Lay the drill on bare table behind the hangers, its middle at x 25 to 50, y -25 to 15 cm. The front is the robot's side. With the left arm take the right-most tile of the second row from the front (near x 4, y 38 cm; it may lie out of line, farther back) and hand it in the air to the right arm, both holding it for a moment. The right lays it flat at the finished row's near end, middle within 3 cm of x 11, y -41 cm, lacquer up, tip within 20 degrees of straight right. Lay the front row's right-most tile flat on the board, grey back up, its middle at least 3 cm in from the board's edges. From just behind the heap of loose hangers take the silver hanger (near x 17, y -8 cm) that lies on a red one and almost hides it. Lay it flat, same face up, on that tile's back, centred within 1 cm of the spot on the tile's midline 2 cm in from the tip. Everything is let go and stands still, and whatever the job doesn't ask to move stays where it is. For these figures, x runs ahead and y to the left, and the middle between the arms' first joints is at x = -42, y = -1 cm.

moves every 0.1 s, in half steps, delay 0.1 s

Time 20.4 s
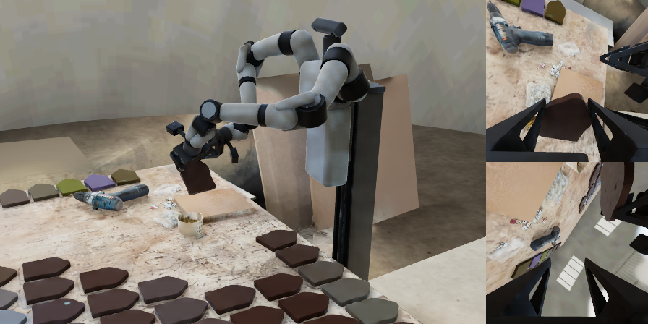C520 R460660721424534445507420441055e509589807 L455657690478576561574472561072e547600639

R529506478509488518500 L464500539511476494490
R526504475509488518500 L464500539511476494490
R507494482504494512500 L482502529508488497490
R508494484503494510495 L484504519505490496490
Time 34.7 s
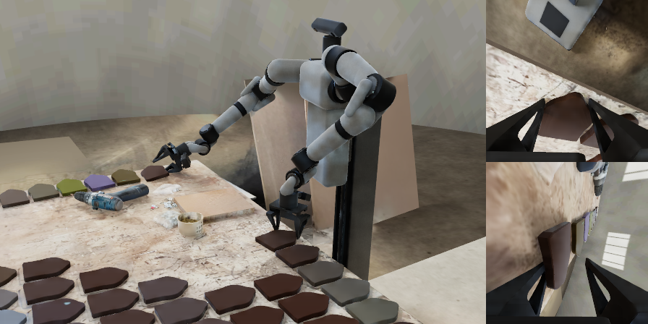C520 R416694778419543461461410482058e522625821 L535702652500600499582500443074e590585629

R503502500512500479500 L502486499
R508504501516500471500 L497468500
R512504506516500471500e496466511 L495454506
R517502512516500468500 L490442513
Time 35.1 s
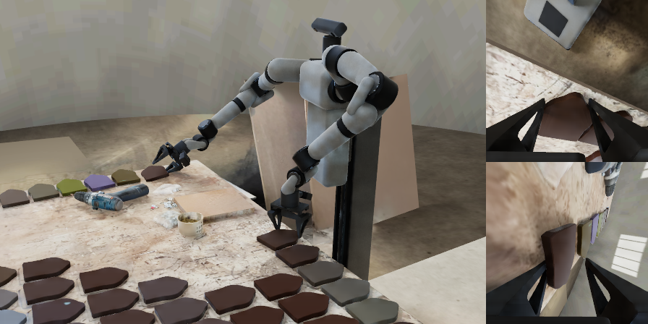C520 R418695777426557464448418476058e521621822 L536700651500600499582499443074e591583630

R522502516516500468500 L491442512
R522490519517502470500 L492442509
R519478516517500470500 L492444509
R510450510515500474500 L490446510
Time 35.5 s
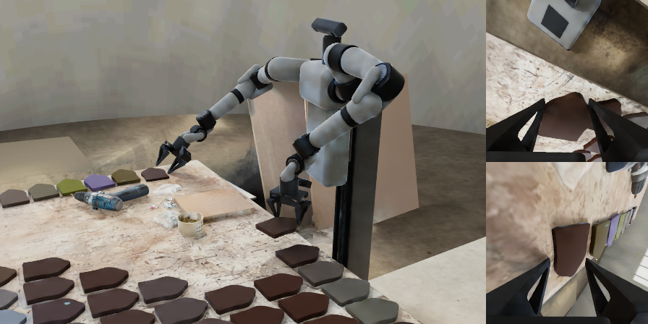C520 R422695780442576471431435468058e520613824 L535690653500600499582499443074e595577632

R503430510515500476500 L488444511
R499440506510500483500 L489458508
R496460505507500490500 L493476508
R500478503505500494500 L496488508
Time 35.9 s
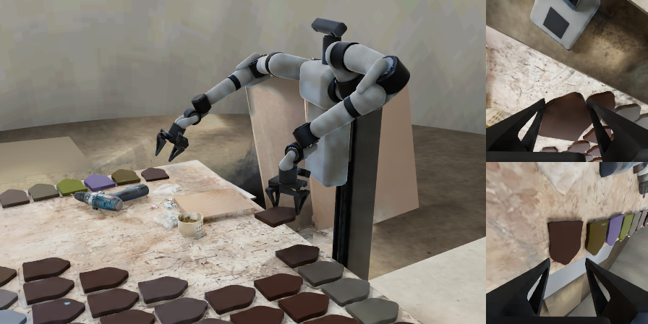C520 R422684780454585477423448463058e519603825 L534683653500600499582499443074e599574633

R503484500 L496488508
R500484503502502496500 L494486509
R498484504 L496488508
R500486503503502498500 L494488509
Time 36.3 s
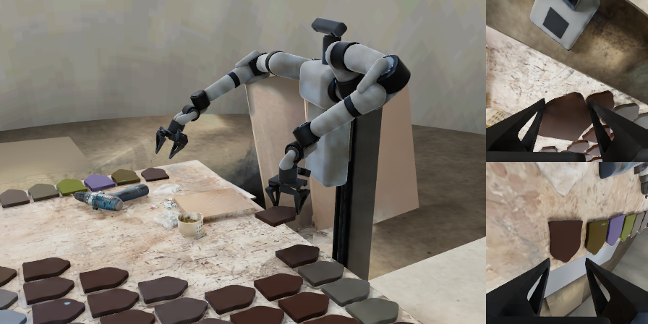C520 R423682780457587478421451463058e519601825 L534682653500600499583499444074e599573633

R500486503503500498500 L494488509
R500486503 L494486509
R501490504502500496500 L493488508
R500494503 L493490508
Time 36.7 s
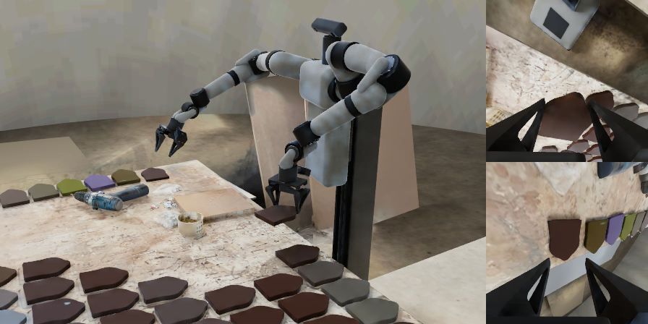C520 R423680781458588479420453462058e518600825 L534682653500600499583499444074e599573634

R498496501 L496492508
R500496500 L496492508
R500496503 L496492508
L496494505
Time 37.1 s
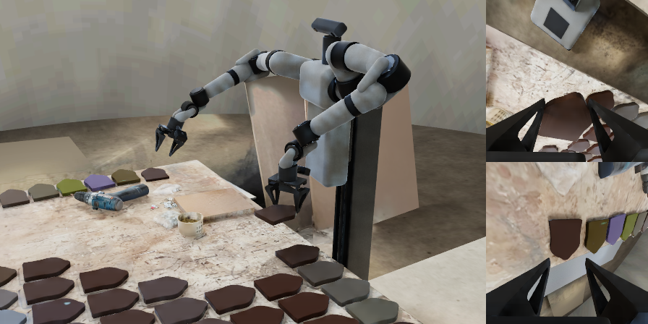C520 R423680781459589480420454462058e518600825 L534681654500600499582499443074e599573634

L497496502
hold
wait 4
R504492492499502498500 L495496504498502504490
R507484482498504494500 L489490506495504506490
